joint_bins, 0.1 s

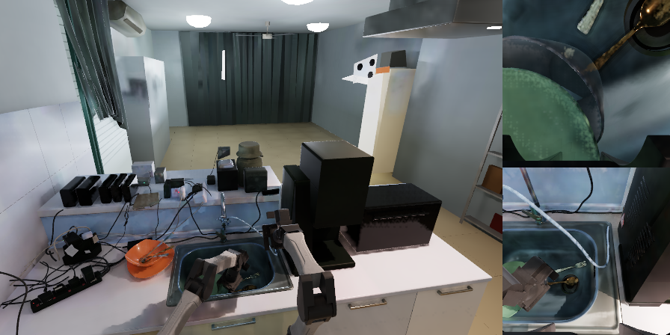R joints 0 71 72 -41 -1 0, 337 -244 245, 76 2 -64, 1 -100 -1, 74. L joints -37 162 137 -60 -19 1, 428 -6 -82, 26 21 -94, -57 -75 -32, 44. Camera -540 9 992, 91 -15 -38, -16 -99 0

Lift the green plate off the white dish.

128 128 128 128 128 128 254 128 127 126 129 128 128 156
